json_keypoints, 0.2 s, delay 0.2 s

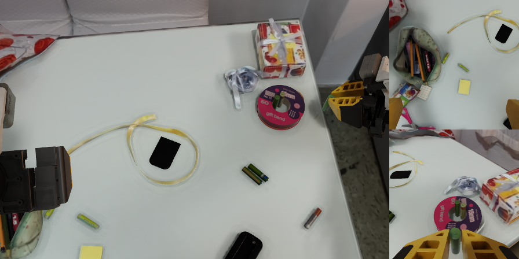R 450 -256 108, 47 82 -34, 87 -50 -1, 9. L 272 228 301, 44 0 -90, 0 -100 0, 94. Camera 60 32 786, 46 -4 -89, -9 -100 0
{"right": {"points": [394.3, -353.9, 148.3, 437.6, -248.4, 108.1, 462.9, -262.9, 107.9]}, "left": {"points": [219.3, 227.4, 408.4, 272.3, 170.7, 300.6, 271.8, 284.7, 300.7]}}

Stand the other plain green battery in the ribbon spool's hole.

{"right": {"points": [408.1, -329.3, 148.2, 454.0, -225.5, 107.6, 473.5, -236.4, 107.8]}, "left": {"points": [219.3, 227.4, 408.5, 272.3, 170.7, 300.7, 271.9, 284.7, 300.9]}}
